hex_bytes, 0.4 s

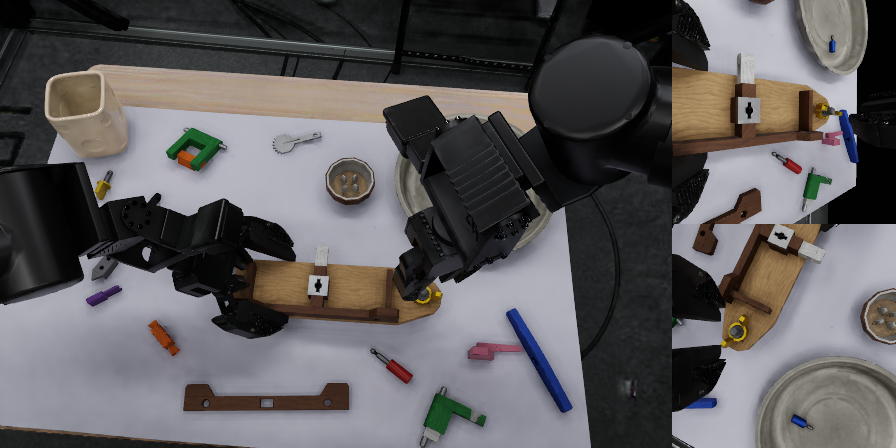R 116 619 203, 0 100 -1, 93 0 37, 25. L -58 703 219, 73 68 -6, -8 -1 -100, 76. Camera 759, 0 91 41, 100 0 0

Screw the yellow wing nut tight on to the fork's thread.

800800800800800800B637C980582481185E80593A
